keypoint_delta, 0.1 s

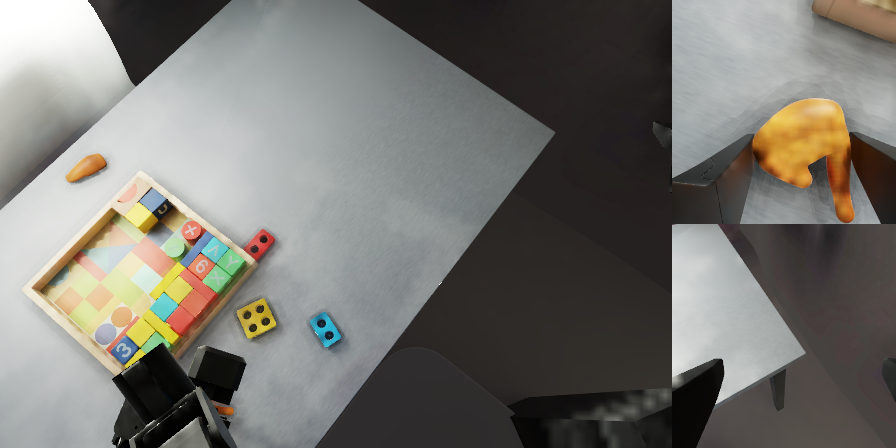R 371 447 279, -25 65 72, 94 -2 34, 86. L -184 710 -16, -29 95 9, 29 0 96, 48. Camera 733, 0 94 34, 100 0 0

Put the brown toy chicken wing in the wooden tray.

R500500500 L499485500497500491503500511
